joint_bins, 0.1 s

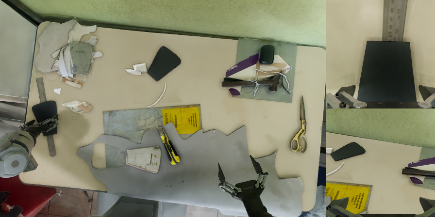R joints -121 73 70 136 20 -32 -38, 302 -323 197, 78 26 -57, 30 -95 -2, 102. L joints 152 22 -58 -115 54 14 41, 372 381 10, 40 14 -91, -32 95 0, 94. Camera 406 -91 914, 5 1 -100, 9 -100 0

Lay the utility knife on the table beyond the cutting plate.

128 128 128 128 128 128 128 255 127 127 128 127 128 127 128 238
